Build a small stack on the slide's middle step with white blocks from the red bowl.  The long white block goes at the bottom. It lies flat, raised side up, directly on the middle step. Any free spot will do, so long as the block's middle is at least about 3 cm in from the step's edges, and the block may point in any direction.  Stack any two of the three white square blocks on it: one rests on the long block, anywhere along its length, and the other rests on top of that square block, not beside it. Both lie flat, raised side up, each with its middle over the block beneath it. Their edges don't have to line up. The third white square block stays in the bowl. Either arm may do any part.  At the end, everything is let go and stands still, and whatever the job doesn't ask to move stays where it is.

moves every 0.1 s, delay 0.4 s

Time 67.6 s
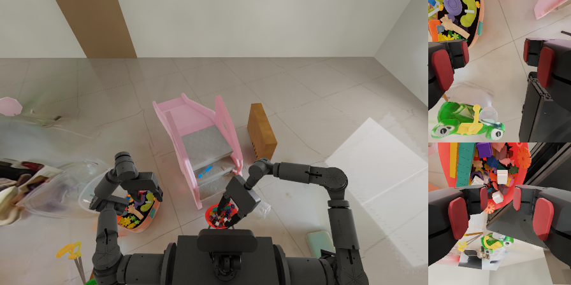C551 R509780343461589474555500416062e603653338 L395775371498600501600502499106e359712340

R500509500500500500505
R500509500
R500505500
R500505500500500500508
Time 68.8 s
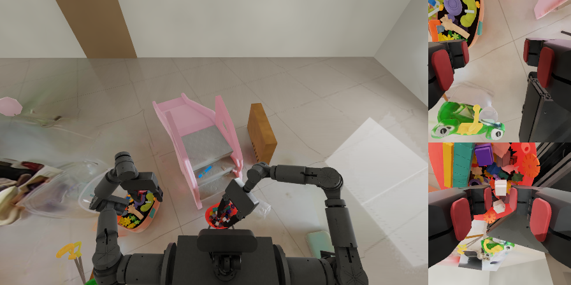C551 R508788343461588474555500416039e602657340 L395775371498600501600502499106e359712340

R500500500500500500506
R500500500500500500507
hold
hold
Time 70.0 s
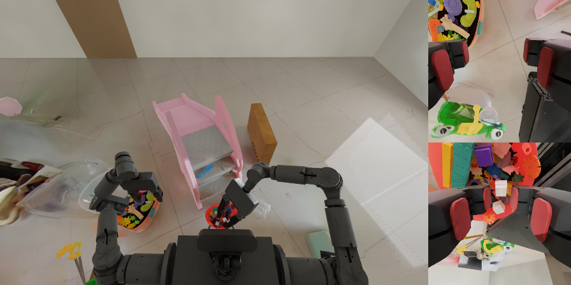C551 R508789343461589474555500416046e602657340 L395775371498600501600502499106e359712340

R500500500500501500460
R500499500500501500463
R500500500500500500491
hold
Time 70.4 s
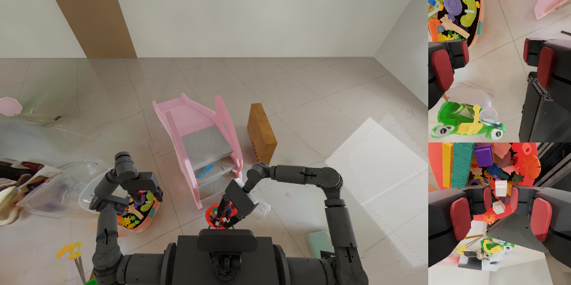C551 R508789343461589474555500416047e602657340 L395775371498600501600502499106e359712340

R500497500
R500494500
R500488500
R500483500
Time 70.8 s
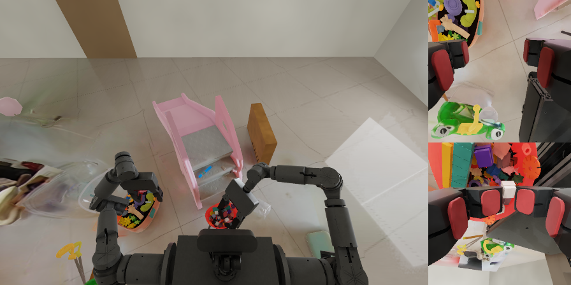C551 R508789343461589474555500416002e602657340 L395775371498600501600502499106e359712340

R500479500
R500477500
R499487500
R500497500
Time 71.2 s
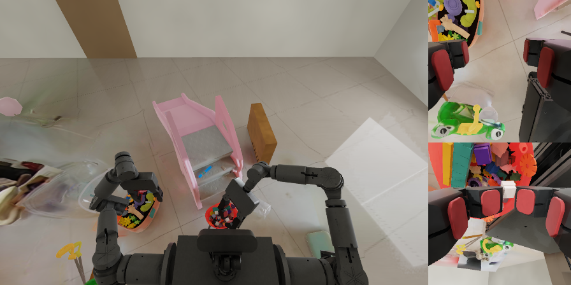C551 R509786343462589474555499417002e602655339 L395775371498600501600502499106e359712340

hold
hold
R503490513500504500498
R505481525500507500498
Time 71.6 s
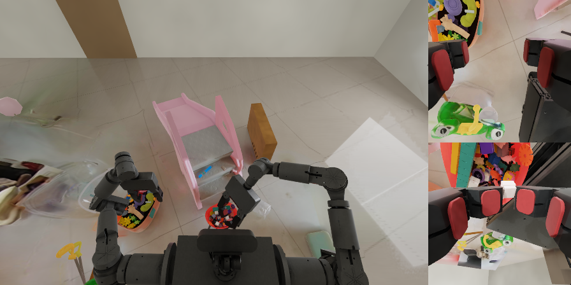C551 R508779343461589474555500417002e603652337 L395775371498600501600502499106e359712340

R508490538500516500498
R508500548500525500498
R508504552500529500498
R509505550500529500498
R507504551500529501498e508496496
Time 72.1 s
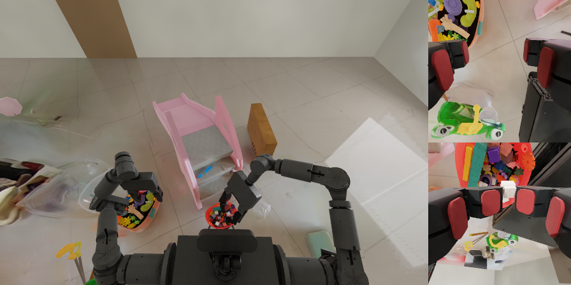C551 R510775348461589476551499414002e604651337 L395775371498600501600502499106e359712340

R508505552500529501498e504497497
R508506550500528500498
R508507552500529500498
R505510556501528501498
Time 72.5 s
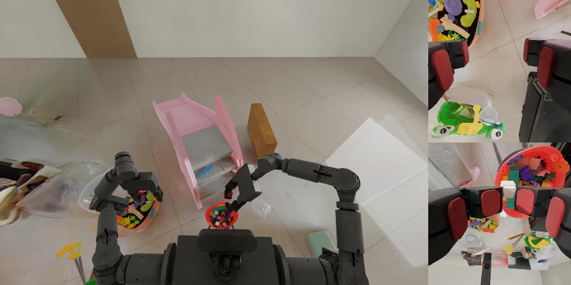C551 R514776371454589496507499400002e608647333 L395775371498600501600502499106e359712340

R504512559502527501498e477506504
R500515559502525502498e476514509
R498519560503522503498
R494521559504518504498
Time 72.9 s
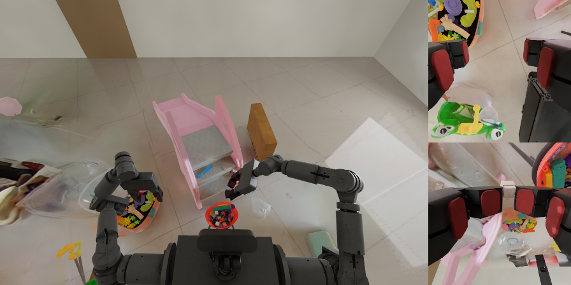C551 R518779390456589513469499405002e606645332 L395775371498600501600502499106e359712340

R492525556504515504498
R490524555504513504498
R490527552504512504498
R491522547504510504498
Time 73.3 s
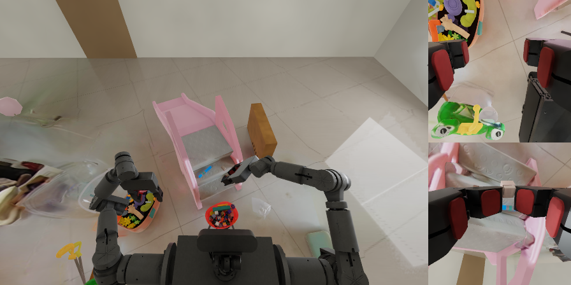C551 R518786420462586534434501425002e593652335 L395775371498600501600502499106e359712340

R492518539503508503498e487539510
R494517526501506502498
R498516520501505501498
R498514511501503501498
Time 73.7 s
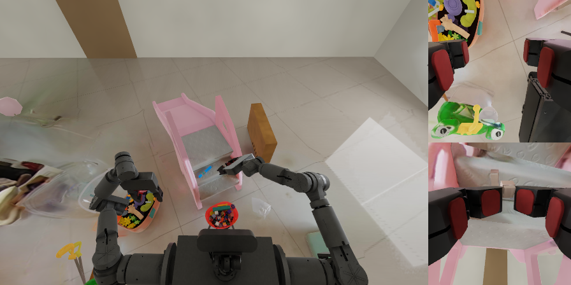C551 R516795441465582546422501438002e582666341 L395775371498600501600502499106e359712340

R498514502
R500509500
R500504500
hold
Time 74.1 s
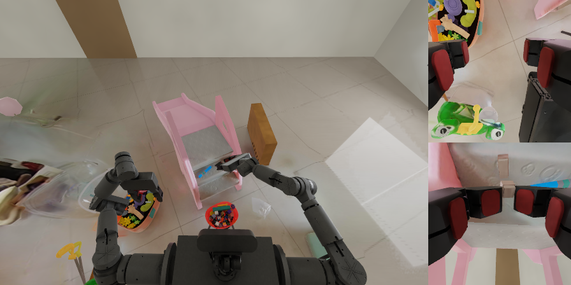C551 R513802455467579552415500447002e577681344 L395775371498600501600502499106e359712340

hold
hold
hold
R500504499
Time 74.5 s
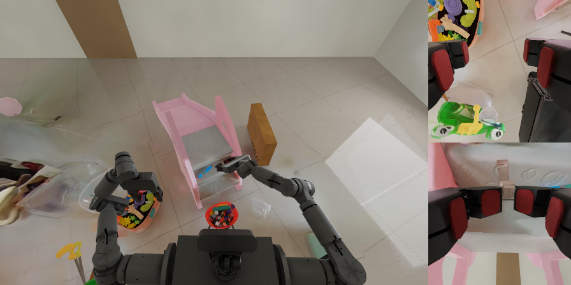C551 R513806454467579552415499447002e576684344 L395775371498600501600502499106e359712340

R499507498
R499509499
R500510500
R500509499
R500506500
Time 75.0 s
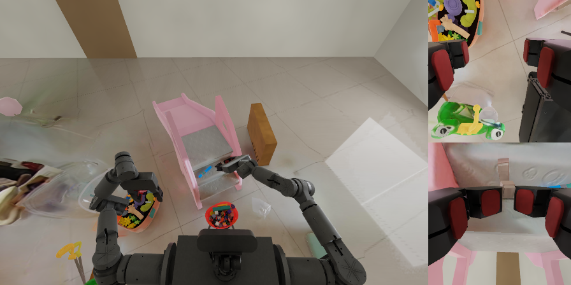C551 R513807455467578552415500447002e576685344 L395775371498600501600502499106e359712340

R500505500
R500504500
hold
hold
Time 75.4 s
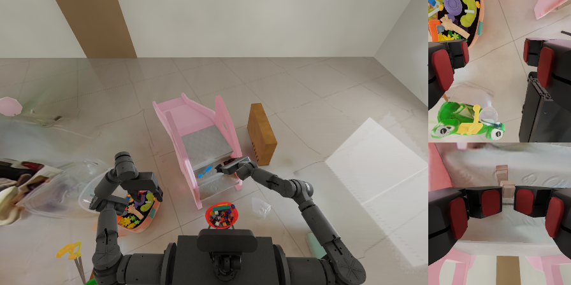C551 R513811454467579552415499447002e576687344 L395775371498600501600502499106e359712340

hold
hold
R500499500500499500540
R500498500500499500540
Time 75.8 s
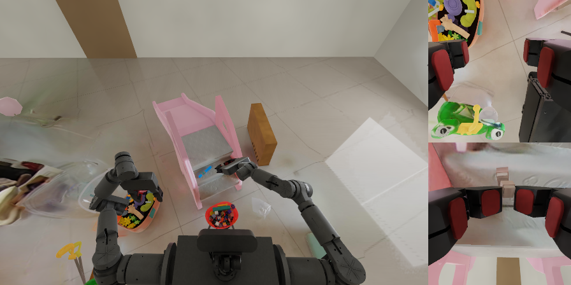C551 R513812454467579552415499447002e575688344 L395775371498600501600502499106e359712340

R500494499500500500540
R500490499500500500540
R502484498500500500540
R504481495500500500529
R503485496501500500515
